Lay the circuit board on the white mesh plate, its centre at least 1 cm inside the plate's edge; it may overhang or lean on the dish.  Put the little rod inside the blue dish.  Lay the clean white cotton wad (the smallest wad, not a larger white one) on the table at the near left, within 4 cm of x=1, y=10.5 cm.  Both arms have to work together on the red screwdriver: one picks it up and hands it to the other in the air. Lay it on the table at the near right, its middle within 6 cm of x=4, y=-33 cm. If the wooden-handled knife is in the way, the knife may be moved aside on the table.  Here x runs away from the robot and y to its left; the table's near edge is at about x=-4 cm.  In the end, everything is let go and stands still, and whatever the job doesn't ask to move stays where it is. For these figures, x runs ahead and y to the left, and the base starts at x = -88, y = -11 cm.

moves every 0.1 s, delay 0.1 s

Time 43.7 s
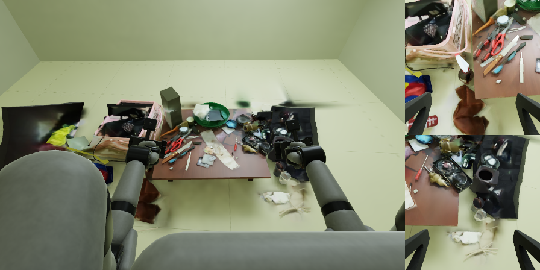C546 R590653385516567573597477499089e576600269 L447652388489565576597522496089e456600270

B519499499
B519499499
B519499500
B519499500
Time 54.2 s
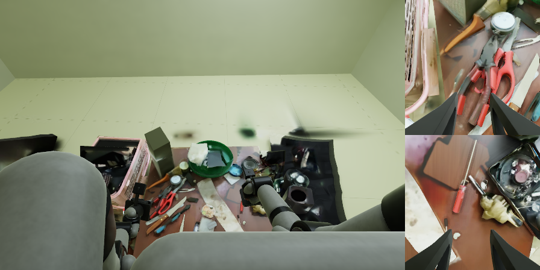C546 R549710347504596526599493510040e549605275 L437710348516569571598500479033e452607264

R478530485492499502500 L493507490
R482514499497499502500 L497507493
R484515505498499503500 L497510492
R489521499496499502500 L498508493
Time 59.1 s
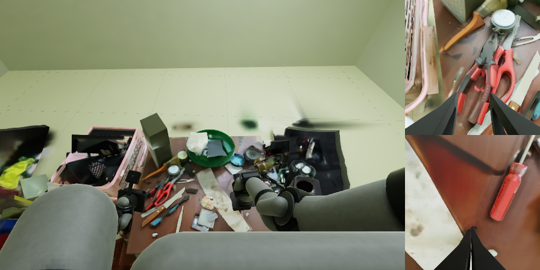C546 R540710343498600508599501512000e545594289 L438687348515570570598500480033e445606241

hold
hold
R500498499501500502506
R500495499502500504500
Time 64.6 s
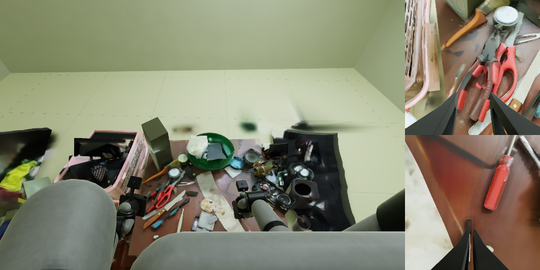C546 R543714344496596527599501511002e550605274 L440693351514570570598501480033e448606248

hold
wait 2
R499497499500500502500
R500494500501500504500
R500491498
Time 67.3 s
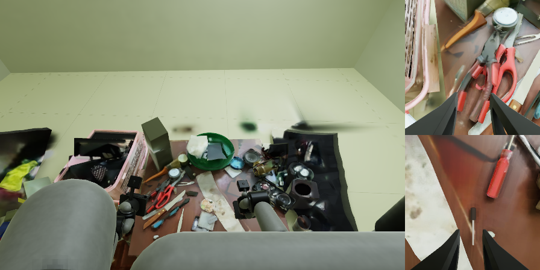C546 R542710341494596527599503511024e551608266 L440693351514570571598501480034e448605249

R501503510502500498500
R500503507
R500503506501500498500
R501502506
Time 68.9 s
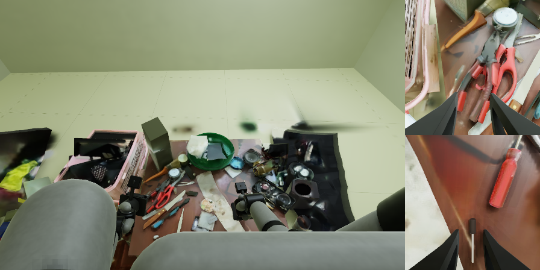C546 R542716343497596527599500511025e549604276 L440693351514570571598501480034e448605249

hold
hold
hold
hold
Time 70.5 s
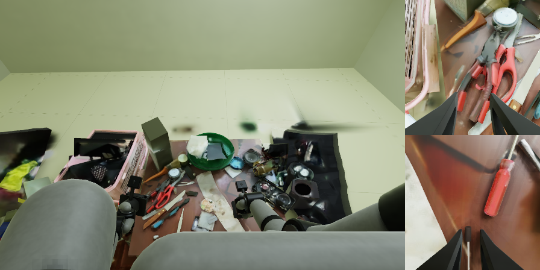C546 R543716345497596529599499511016e549602280 L440693351514570571598501480034e448605249

R499498501500500500494
R500499500500500500495
R500500497500500501495
R500500497500500501495
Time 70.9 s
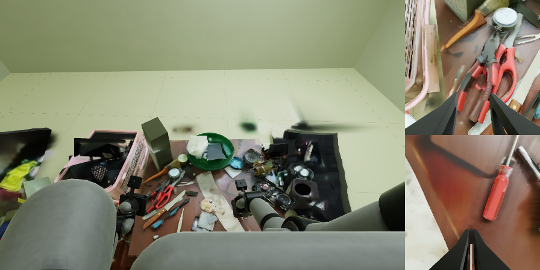C546 R542715346498595530599499511005e549601281 L440693351514570571598501480034e448605249

R500502495e500499501
R501503494e500498503
R501502496
R501501498499500500506
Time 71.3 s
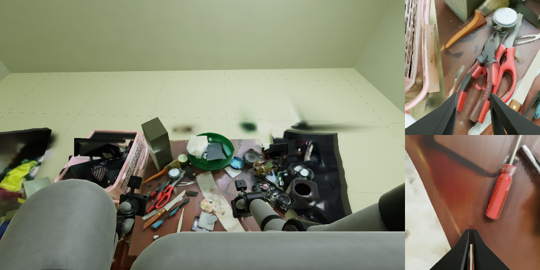C546 R542715346497595530599500511005e549602280 L440693351514570571598501480034e448605249

R500501498
R500501497
R501498497500500502500
R500494497501500503500
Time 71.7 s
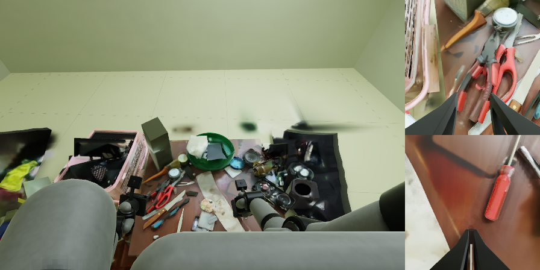C546 R542715347497595530599500511005e549602280 L440693351514570571598501480034e448605249

R501493494
R501494489
R500489491
R499483494
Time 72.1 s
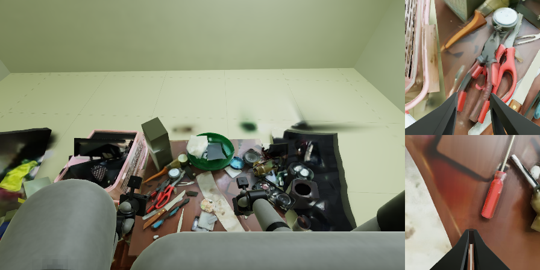C546 R543711347495595531599501511005e551606272 L440693351514570571598501480034e448605249

R500490494
R500500493
R500503492
R499502494
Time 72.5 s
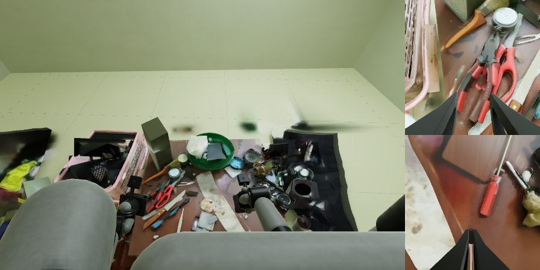C546 R543706347495595532599501511005e552607268 L440693351514570571598501480034e448605249

R499502494
R499502495
R499502495
R499501495
R499501496
R499502495
R499501495
R499501495
R499502495
R499502495
R499501496
R499501496
R499501496
R500495501500497501500
R501490505502494500500
R504486517505489500500
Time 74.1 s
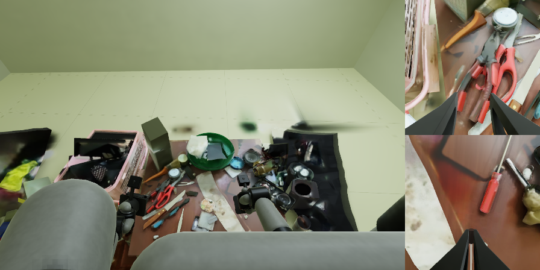C546 R543707346495595531599501512005e553608268 L440693351514570571598501480034e448605249

R505487523505485500500
R510489533507483498500
R511491539508483498500
R506495525505489499500
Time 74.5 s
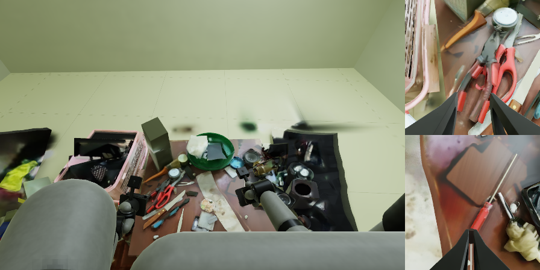C546 R545702357489592538594498533005e559605272 L440693351514570571598501480034e448605249

R506496525505489499500
R505498530506486500500
R505497523504490500500
R503490531505489500500
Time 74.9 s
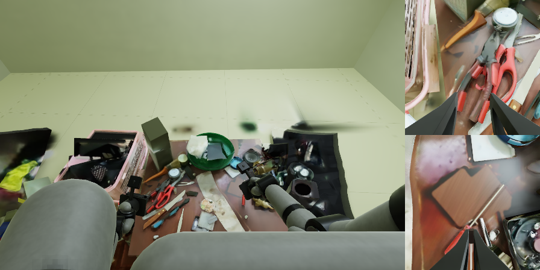C546 R550702366485589542588493547005e561599283 L440693351514570571598501480034e448606248

R500493535507485500500
R493493526504488501500
R495497529506488501500 L499504499
R503499529506486499500 L497509494
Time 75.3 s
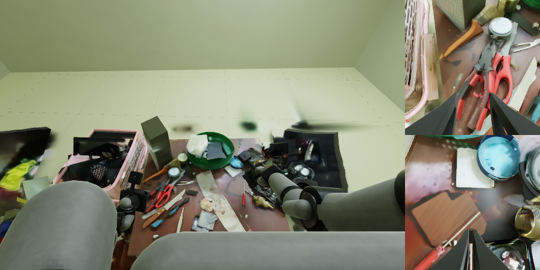C546 R551697378479586546579488560005e559593293 L441688353515568572598500479034e447606247

R502504521503491500500 L498508495
R501503514502495501500e492512505 L497509496
R503501517504491499500e494513506 L496508496
R497502515503492500500 L497505497
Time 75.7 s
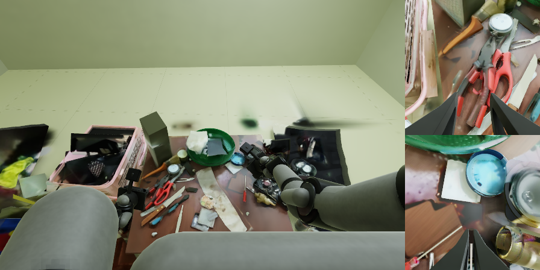C547 R554692380474584547570483569005e558593290 L441684346515569571598500479034e446607237

R499500521504491500500 L497505498
R504502516502494500500 L498508496
R506503513502495500500 L497509496
R504503515503493500500 L498507496
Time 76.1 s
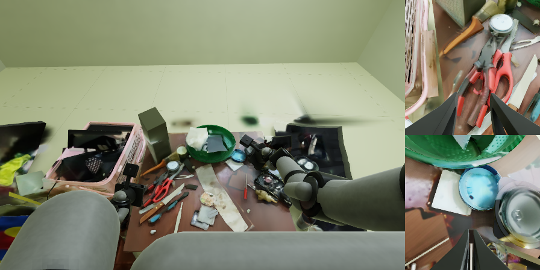C546 R553685388470582549565480573005e558590294 L441677349516569571598500478034e441606237

R505502518504491500500 L497506497
R506502518503492499500 L498507497
R506505513502494499500 L498510496
R503506509501495499500 L499509497
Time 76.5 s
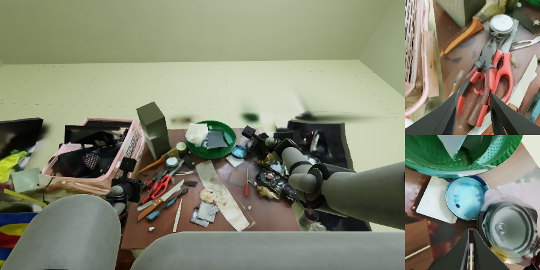C548 R552682391465580549557476579005e558593293 L438675345515569571598500479034e438611230

R503505507501495499500 L498508497
R503502509501495499500 L498506498
R503501509502496500500 L498506497
R502501509502496500500 L498505498
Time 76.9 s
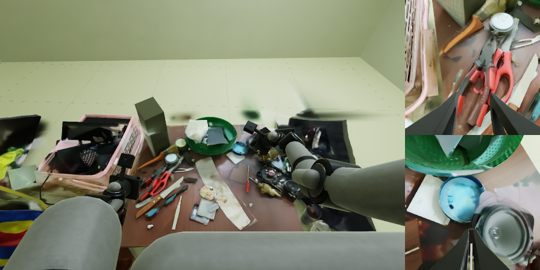C545 R557670401463579549553474581005e563584301 L442662353516569571598500478034e440603237

R502502506501496500500 L498506497
R502501504 L498506498
R501500502 L499505497
L498504497
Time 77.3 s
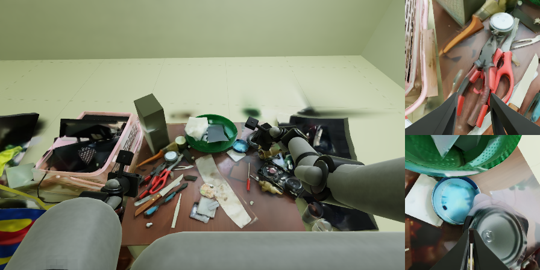C547 R553665403461578549549473583005e560581302 L437657351515569571598500479034e437601234

L498503498
L498502498
R500504497 L498502498
R501505497 L498502498
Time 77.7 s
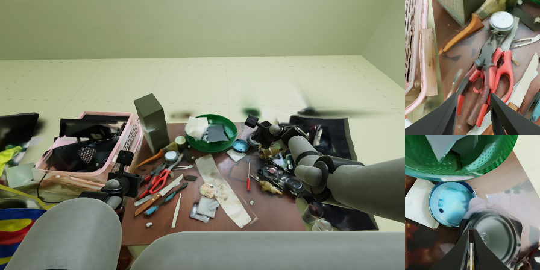C547 R552663404461578549548471583005e560581302 L437657351515569571598500479034e437601234

R501504497 L498502498
R500501499499500500506 L498502498
R500498502 L498502498
L498502498
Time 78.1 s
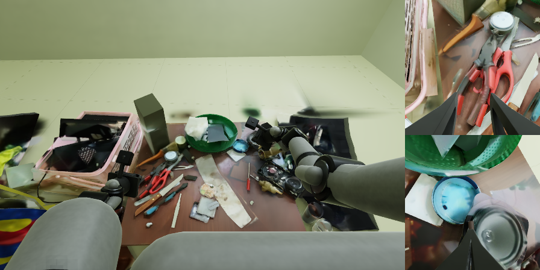C547 R553664403461578548549473583000e560581302 L437657351515569571598500480034e437601234

R500500500 L498502498
L499502499
hold
R501505496
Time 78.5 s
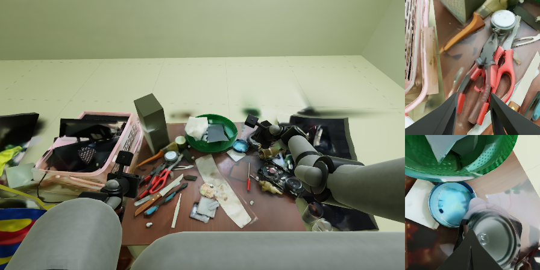C547 R552662404461578549548471583000e560581302 L437658351514569571598501480034e437601234

R501506495
R501503497e500495504
R501504497e500495504
R506503499e496496504
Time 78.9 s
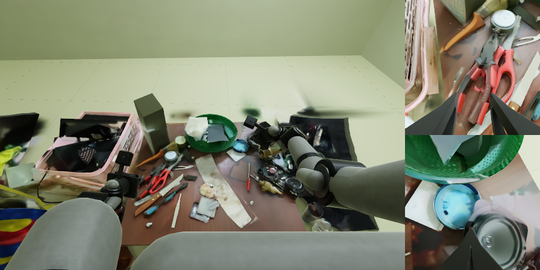C547 R551664403460578548548473584000e561582301 L436658351514569571598501480034e437601234

R506500502e494498502
R498499501e494499502
R496500500
R498501499
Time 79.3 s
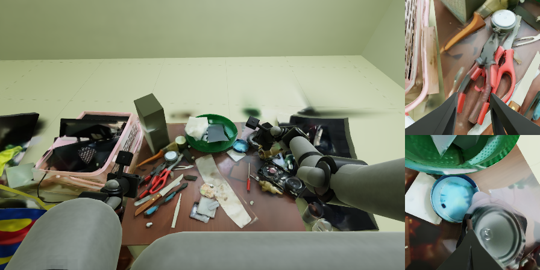C547 R553664403461579548548473583000e561581302 L436658351514569571598501480034e437601234

Re495499501
R502504497e495499502
R503504498e494499502
R502503499e493499502
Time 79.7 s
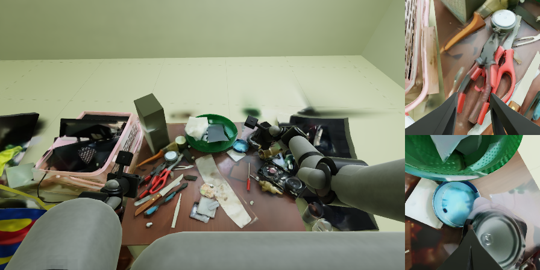C547 R552664403461578548548473583000e561581301 L436658351514569571598501480034e437601234

Re494500502
R498500501e494500501
Re494500501
hold
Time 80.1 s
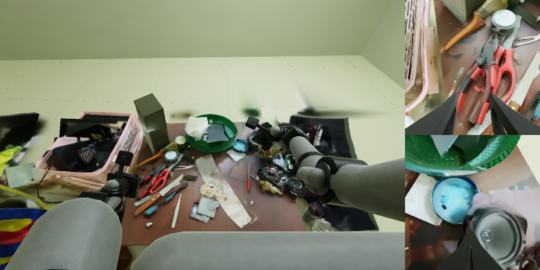C547 R553664403461579548549473583000e561581302 L436658351514569571598501480034e437601234

R497501499
R497501499
hold
R501502499e496499502
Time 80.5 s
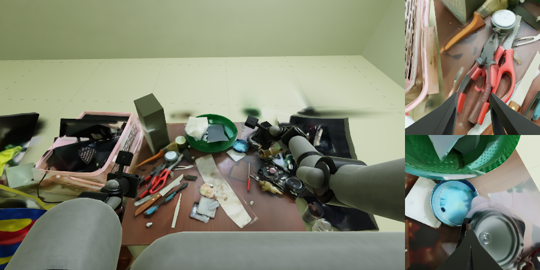C547 R552663404461578549548472583000e561581302 L436658351514569571598501480034e437601234

R502504497e496498502
R501504497
hold
Re496499501
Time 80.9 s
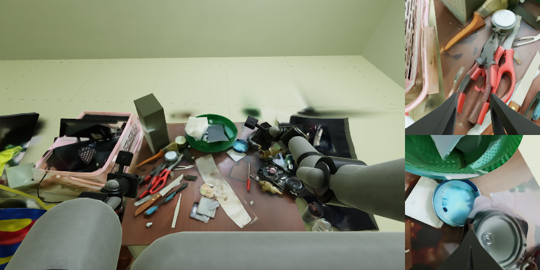C547 R552664403461578548548473583000e561581302 L436658351514569571598501480034e436601234

R501501501497501499520
R501501502493502499520
R500500504489503497513
R496500505486503497500
R495500506484503497500 L500504499
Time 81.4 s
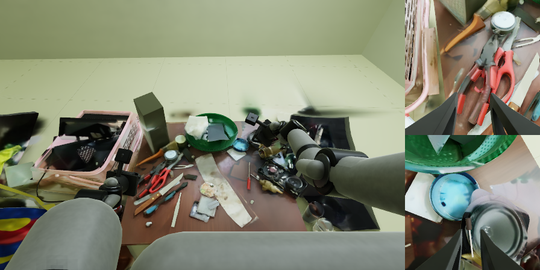C546 R559663401466585541552481583019e565579302 L442656349514569571598501480034e441603232

R495501504486504496500 L500506499
R495504506491502498500 L500508499
R495505505493500499500 L501508498
R499506502492501499500 L501507499
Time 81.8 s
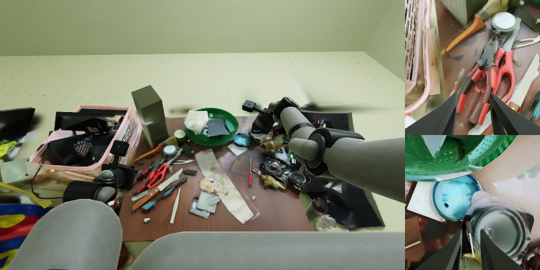C546 R554652401471592528555492583019e557569305 L438645348514569571598501479034e435600231

R500508502494501499500 L501507499
R498508503 L501507500
R498511501 L501506501
R499512498 L501503500
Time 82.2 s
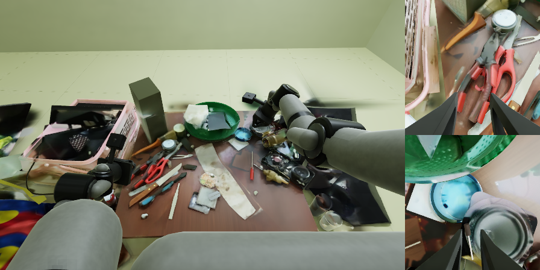C547 R555647402472593523555496584019e557568307 L439640346513570570598501481034e437602230

R500509498
R500504499
R500502500
R499502500
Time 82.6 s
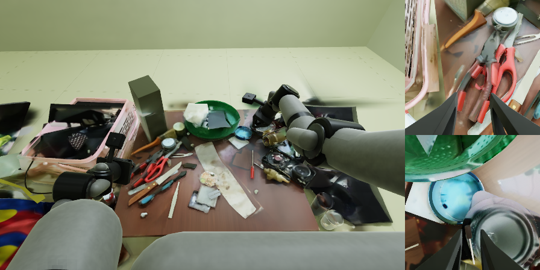C546 R552645401472593522555496583019e554565306 L436637346514570570598501480034e434599229

R499502499
hold
hold
hold
hold
